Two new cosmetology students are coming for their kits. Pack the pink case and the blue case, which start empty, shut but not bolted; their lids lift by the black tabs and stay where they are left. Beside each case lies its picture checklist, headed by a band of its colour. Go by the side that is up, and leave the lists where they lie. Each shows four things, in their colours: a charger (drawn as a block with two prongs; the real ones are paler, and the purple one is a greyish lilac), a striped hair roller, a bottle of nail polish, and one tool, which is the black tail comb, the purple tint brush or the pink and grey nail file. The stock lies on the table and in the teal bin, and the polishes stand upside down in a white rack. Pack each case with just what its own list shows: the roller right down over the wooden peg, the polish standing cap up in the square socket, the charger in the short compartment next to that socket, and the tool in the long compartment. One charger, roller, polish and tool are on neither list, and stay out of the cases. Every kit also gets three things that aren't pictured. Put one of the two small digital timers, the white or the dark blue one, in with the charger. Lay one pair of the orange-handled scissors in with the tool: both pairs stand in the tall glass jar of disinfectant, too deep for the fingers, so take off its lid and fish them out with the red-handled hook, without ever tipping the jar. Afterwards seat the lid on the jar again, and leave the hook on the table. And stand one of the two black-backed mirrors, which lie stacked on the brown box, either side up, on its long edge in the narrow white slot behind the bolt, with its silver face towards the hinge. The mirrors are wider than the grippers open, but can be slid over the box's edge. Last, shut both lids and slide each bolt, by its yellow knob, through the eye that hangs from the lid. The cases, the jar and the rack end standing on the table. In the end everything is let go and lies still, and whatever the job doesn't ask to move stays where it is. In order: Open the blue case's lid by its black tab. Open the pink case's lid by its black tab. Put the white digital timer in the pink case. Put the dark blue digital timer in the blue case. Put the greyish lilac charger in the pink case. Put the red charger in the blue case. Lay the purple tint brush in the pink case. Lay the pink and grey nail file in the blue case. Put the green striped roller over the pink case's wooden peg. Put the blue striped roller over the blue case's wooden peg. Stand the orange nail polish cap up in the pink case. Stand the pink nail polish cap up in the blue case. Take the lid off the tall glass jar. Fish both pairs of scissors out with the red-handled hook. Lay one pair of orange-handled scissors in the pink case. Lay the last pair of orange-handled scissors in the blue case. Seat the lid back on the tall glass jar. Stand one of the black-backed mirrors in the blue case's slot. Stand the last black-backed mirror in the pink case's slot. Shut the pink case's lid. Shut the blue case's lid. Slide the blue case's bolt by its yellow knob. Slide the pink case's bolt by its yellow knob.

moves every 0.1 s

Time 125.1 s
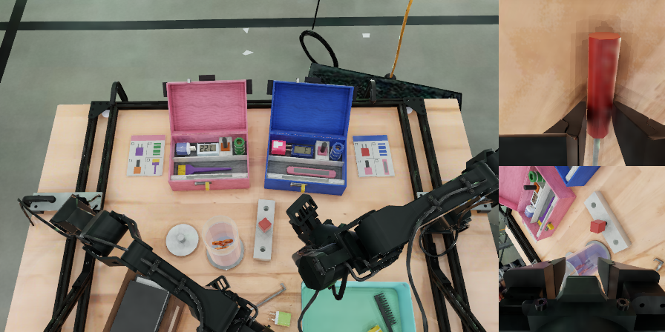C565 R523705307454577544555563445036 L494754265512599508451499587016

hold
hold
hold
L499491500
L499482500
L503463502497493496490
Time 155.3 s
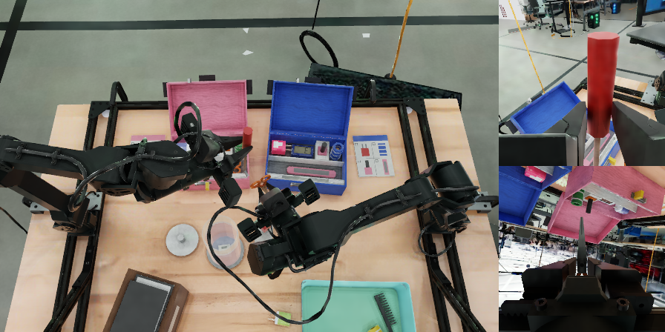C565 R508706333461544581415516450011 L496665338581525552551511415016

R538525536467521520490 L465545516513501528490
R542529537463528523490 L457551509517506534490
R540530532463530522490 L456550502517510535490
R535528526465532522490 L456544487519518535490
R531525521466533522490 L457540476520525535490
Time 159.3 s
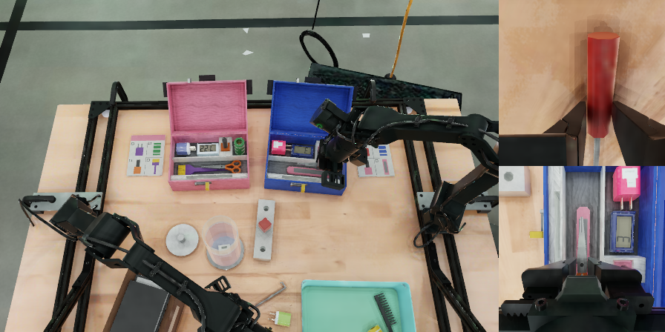C565 R543738357464593504508499600011 L494754265512599510451497587016

R501516499500500502490
R501520499
R500517500
R500512500
R500509500
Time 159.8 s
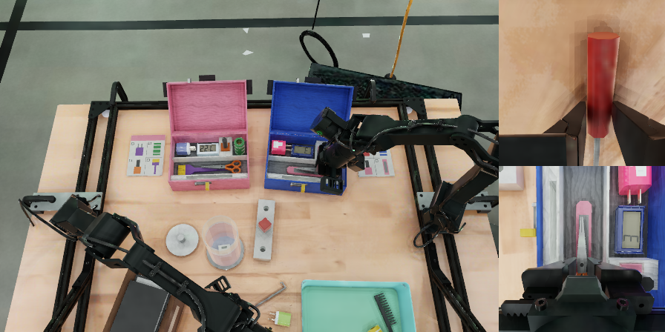C565 R543746357462592504508499600011 L494754265512599510451497587016

R501505500
R500502500
hold
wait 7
R500500500500500500514
R501501500500500500505
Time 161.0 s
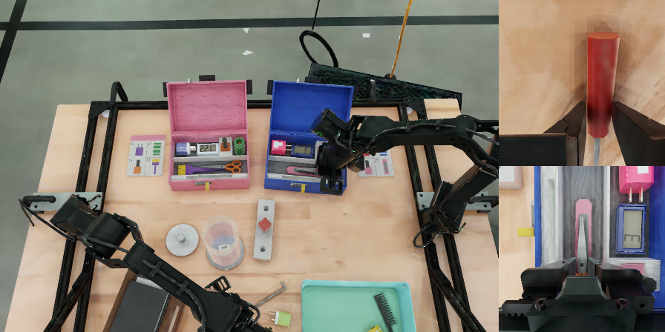C565 R543747357462592504508499600012 L494754265512599510451497587016

hold
hold
hold
hold
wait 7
R501491500 L500500500500500500514
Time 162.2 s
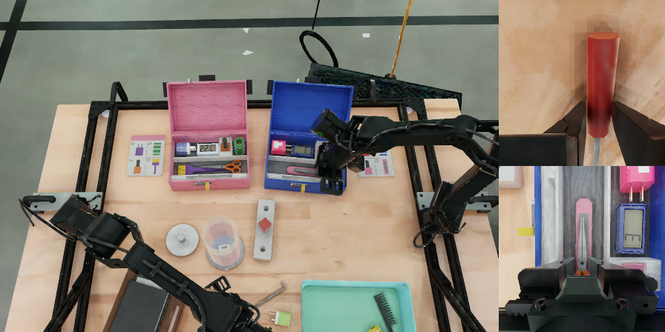C565 R543747357462592504508499600016 L494754265512599510451497587017

R502483500 L500500499500500500514
R502480500 L500500500500500500512
R502482499
R501489500
R500497500
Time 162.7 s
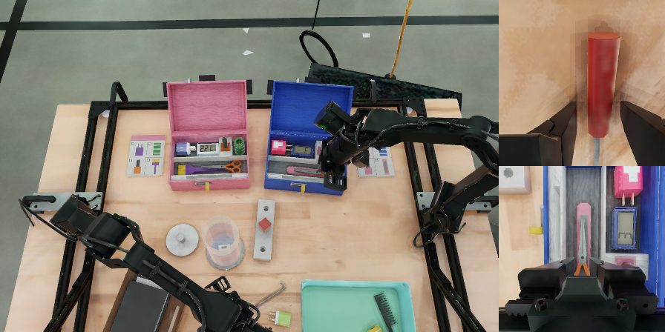C565 R544739357462592504509499600016 L494754265512599510451497587029

hold
hold
L499490500
L498479500
L496466500498497500500
L493459501496495500500
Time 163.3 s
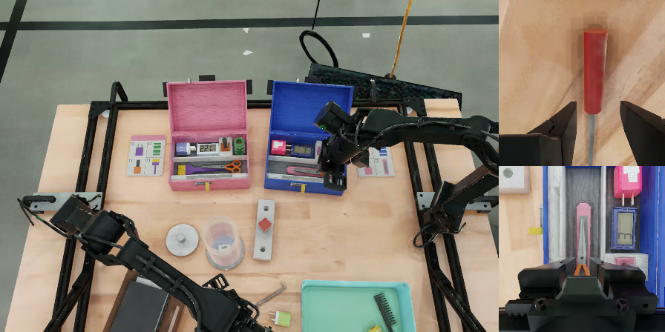C565 R544739357462592504509499600016 L493745265511599510449497586029

L482451509489486503500
L471447517483479506500
L462453528481474510500
L459461535482475511500
L456474542483479513500
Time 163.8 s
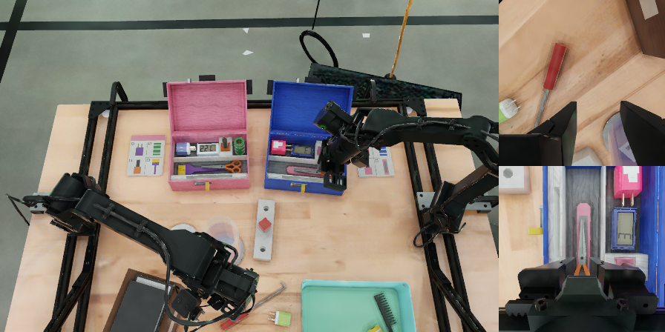C565 R544739357462592504509499600016 L478722277499599485420508560029

L455481545484482513500
L453490547485487513500
L452495546485490512500
L450503544483491510506
L449508542481490509506
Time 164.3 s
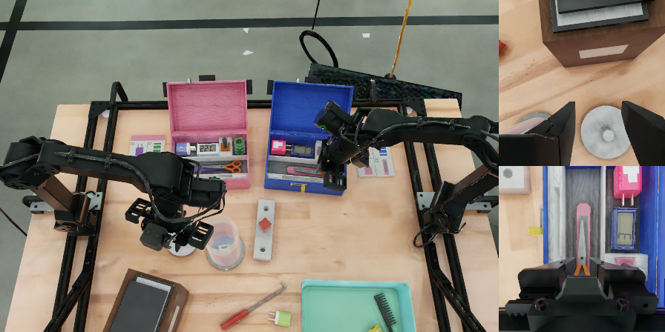C565 R544739357462592504509499600016 L454718301487589456408505538032

L470524534480487507506
L493536527480483506500
L516546516488485505500
L527550509495490505500
L520540502499496503500
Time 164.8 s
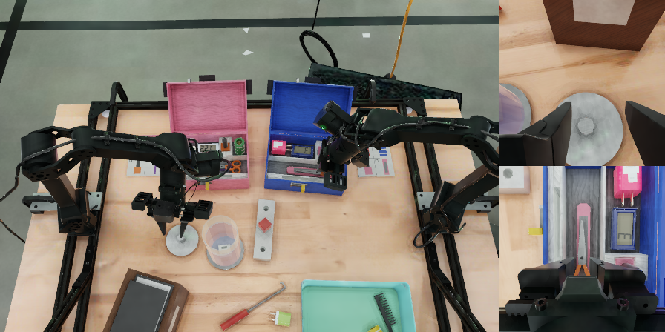C565 R544739357462592504509499600016 L455737311491576436401502516036

L510529501
L503513500
L502505500
hold
hold
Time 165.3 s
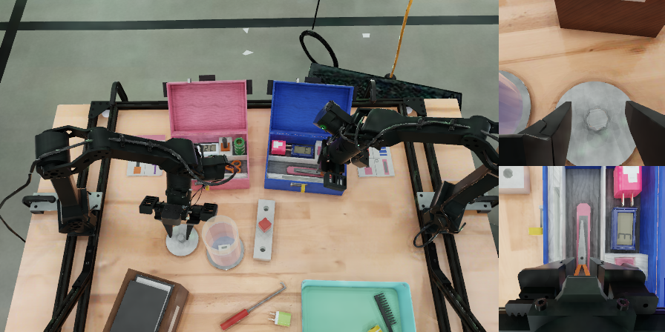C565 R544739357462592504509499600016 L457742311491576435401502515036

hold
L499508499500499500500
L499516499
L500518500
L501515500
L500512500
